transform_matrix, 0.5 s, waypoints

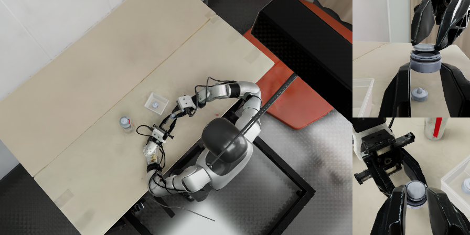R 265 -1 120, 28 80 -53, 94 -34 -2, 18. L 265 13 92, 22 -95 20, -97 -23 1, 25. Camera -24 255 1392, 21 -19 -96, -67 -74 0
right matrix: 0.196 0.940 0.279 0.265 0.490 -0.340 0.803 -0.001 0.850 -0.020 -0.527 0.120; gripper: 0.018
left matrix: -0.032 -0.974 0.225 0.265 0.197 -0.227 -0.954 0.013 0.980 0.014 0.199 0.092; gripper: 0.025

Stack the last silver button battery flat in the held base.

right matrix: 0.191 0.941 0.281 0.265 0.492 -0.339 0.802 -0.001 0.849 -0.014 -0.528 0.120; gripper: 0.032
left matrix: -0.031 -0.974 0.225 0.265 0.197 -0.227 -0.954 0.014 0.980 0.014 0.199 0.092; gripper: 0.000
